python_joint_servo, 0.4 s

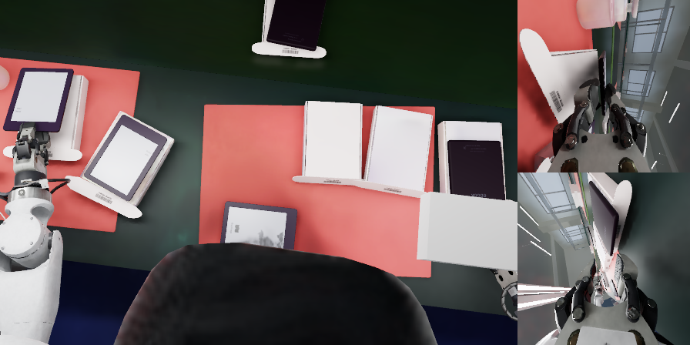R joints -121 -61 126 -87 33 -5 56, 290 -456 72, 86 40 -32, -34 -4 -94, 34. L joints 113 -74 -107 -103 -21 3 5, 383 491 101, 90 33 -28, 29 1 96, 9. Camera 184 0 1004, 18 2 -98, 12 -99 0
right.servo_j([-2.119, -1.063, 2.192, -1.520, 0.569, -0.092, 0.972])
right.gripper.move(0.034)
left.servo_j([1.969, -1.299, -1.869, -1.796, -0.364, 0.048, 0.095])
left.gripper.move(0.009)

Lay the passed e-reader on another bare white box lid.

right.servo_j([-2.020, -1.073, 2.133, -1.390, 0.556, -0.198, 0.999])
left.servo_j([1.956, -1.296, -1.856, -1.763, -0.361, 0.050, 0.085])
left.gripper.move(0.024)
